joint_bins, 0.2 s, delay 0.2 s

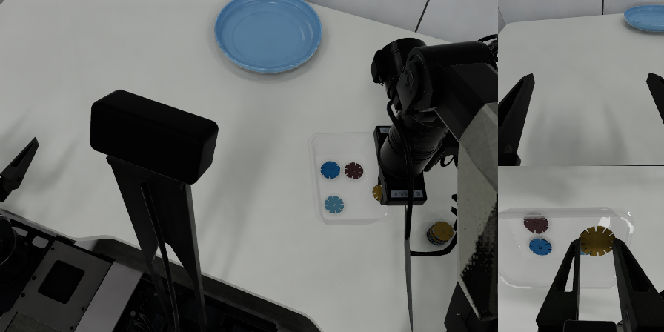R joints 28 109 -87 66 1 95, 260 -192 76, 0 1 -100, -92 -39 -1, 28. L joints 0 1 -1 0 -2 3, 123 325 116, 100 -3 -3, -3 -100 -6, 97. Camera -92 -132 690, 45 18 -87, 37 -93 0

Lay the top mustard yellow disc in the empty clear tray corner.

131 132 134 119 128 131 70 128 128 128 128 128 128 255
